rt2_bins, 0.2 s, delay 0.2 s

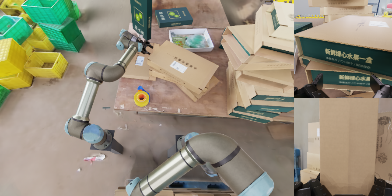R -569 -24 460, -50 -4 -86, 86 6 -50, 74. L 822 -6 460, -22 -89 -40, -97 24 1, 87. Camera -170 -31 1363, 47 3 -88, 7 -100 0

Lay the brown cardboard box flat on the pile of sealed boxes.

0 135 129 124 127 131 128 156 128 128 128 128 128 128 0
